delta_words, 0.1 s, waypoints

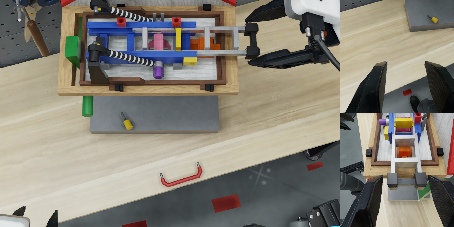R 103 510 230, -83 56 -2, -1 2 100, 51. L -185 654 31, 8 61 78, 99 1 -11, 41. Camera 791, 0 96 26, 100 0 0

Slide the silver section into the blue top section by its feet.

R down 1 tipaway 0 close 41 L right 0 open 1
